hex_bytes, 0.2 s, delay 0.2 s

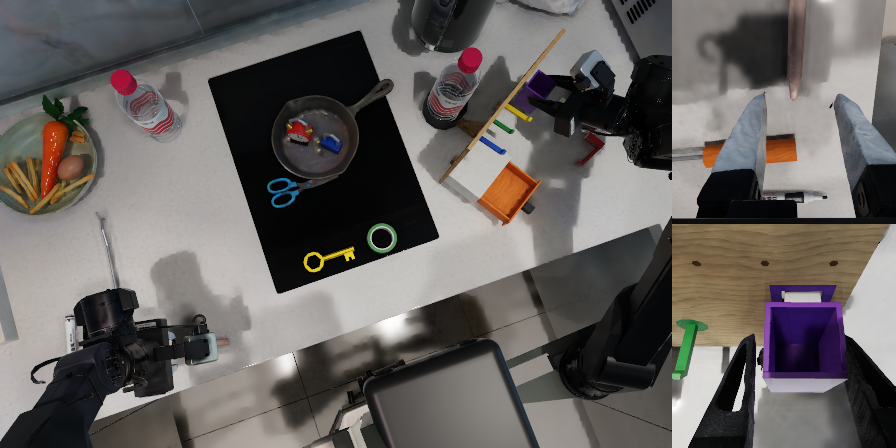R 355 810 360, -67 51 54, 63 0 78, 40. L -269 840 -76, 4 100 0, 16 -1 -99, 35. Camera 906, 0 99 16, 100 0 0

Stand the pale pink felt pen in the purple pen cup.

7FA8007F9800800800FFF800800800800800800AA0
